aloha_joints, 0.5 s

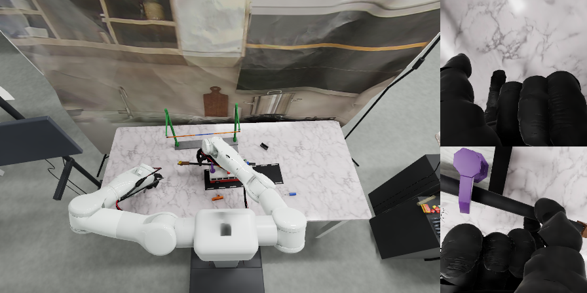R joints -39 -98 40 -56 -47 29 64, 468 146 137, -53 55 -64, -72 10 69, 10, tips 10 -152 192, -3 -157 182, -12 -132 120, 20 -127 119, 24 -145 107. L joints -41 -13 74 -112 -89 46 29, 379 375 126, 43 -61 -67, -8 71 -70, 34, tips -17 136 210, -10 172 196, -15 134 118, 3 130 110, 11 131 104. Camera -185 2 1382, 52 1 -85, -2 -100 -2
[-0.712, -0.231, 1.288, -1.954, -1.553, 0.794, 0.505, 0.36, -0.017, 0.136, 0.210, -0.010, 0.172, 0.196, -0.015, 0.134, 0.118, 0.003, 0.130, 0.110, 0.011, 0.131, 0.104, -0.682, -1.713, 0.706, -0.984, -0.825, 0.510, 1.120, 0.10, 0.010, -0.152, 0.192, -0.003, -0.157, 0.182, -0.012, -0.132, 0.120, 0.020, -0.127, 0.119, 0.024, -0.145, 0.107]

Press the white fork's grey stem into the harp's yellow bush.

[-0.535, -0.577, 1.323, -1.792, -1.520, 0.783, 0.462, 0.42, -0.019, 0.133, 0.211, -0.011, 0.175, 0.197, -0.015, 0.134, 0.118, 0.003, 0.130, 0.109, 0.011, 0.131, 0.104, -0.682, -1.713, 0.706, -0.984, -0.825, 0.510, 1.120, 0.00, 0.009, -0.152, 0.192, -0.004, -0.157, 0.182, -0.012, -0.132, 0.120, 0.020, -0.127, 0.119, 0.024, -0.145, 0.107]
